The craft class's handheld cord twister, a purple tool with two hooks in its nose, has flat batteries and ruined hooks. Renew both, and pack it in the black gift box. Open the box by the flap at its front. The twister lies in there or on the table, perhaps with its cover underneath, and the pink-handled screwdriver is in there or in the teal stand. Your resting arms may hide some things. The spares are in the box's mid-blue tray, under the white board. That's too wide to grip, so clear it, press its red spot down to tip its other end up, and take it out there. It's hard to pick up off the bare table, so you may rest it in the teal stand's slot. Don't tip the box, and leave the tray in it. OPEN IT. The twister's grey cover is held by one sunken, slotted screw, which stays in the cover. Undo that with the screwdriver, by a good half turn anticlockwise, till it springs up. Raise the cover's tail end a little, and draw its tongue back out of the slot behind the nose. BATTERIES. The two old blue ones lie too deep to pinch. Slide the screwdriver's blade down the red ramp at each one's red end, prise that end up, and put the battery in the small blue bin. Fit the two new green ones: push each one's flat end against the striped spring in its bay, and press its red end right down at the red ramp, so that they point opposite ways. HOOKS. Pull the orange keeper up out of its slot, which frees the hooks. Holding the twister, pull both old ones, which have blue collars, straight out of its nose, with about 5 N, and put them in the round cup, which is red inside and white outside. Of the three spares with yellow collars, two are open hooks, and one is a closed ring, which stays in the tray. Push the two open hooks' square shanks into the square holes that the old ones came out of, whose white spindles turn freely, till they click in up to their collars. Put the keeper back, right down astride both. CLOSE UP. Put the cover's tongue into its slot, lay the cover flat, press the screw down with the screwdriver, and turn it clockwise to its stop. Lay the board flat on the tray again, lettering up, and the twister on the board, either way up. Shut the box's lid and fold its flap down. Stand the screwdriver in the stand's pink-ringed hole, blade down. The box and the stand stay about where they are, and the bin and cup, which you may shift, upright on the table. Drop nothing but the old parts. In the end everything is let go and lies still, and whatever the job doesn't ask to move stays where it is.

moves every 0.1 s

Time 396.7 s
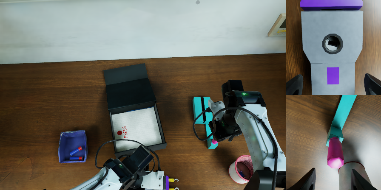C562 R565705317501600495594501534040 L500730280532595499497500400066

R500485504504500499500
R500486505504500499500
R500488503504500500500
R501491501
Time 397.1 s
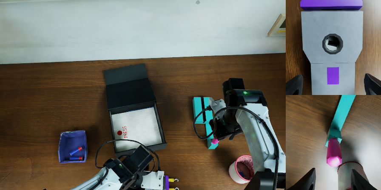C562 R566703318501600497594500534040 L500730280532595499497500400066

R501493500
R500496501
hold
hold
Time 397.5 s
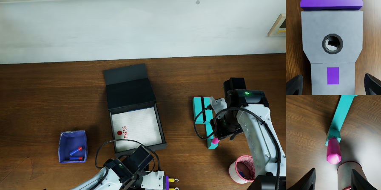C562 R566701318501600498594500534040 L500730280532595499497500400066

hold
L501502500
L501505500
L500507499
L497511497
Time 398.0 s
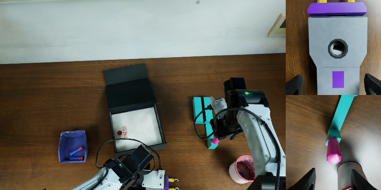C562 R566701318501600498594500534040 L502729281534594501497502400066

L496514495498499503500
L495516494497499503500
L495515494497500503500
L494513494497500504500
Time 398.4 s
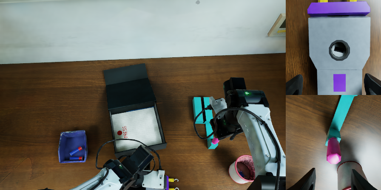C562 R566701318501600498594500534040 L502731282535594502497503400066

L494511494497500504500
L495511495497500503500
L495511495497500503500
L495511494497499503500
L495509495497499503500
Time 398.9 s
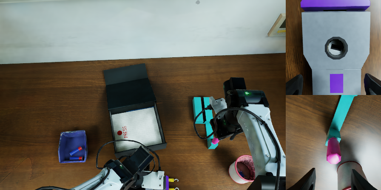C562 R566701318501600498594500534040 L501732281534594500497501400066

L497505497
L499502499
hold
hold
hold
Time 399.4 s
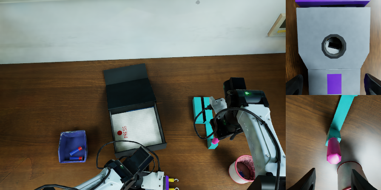C562 R565701318501600498594500534040 L501733280532595499497500400066

L500500500500500500467
L500500500500500500467
L500500500500500500484
L500500500500500500490
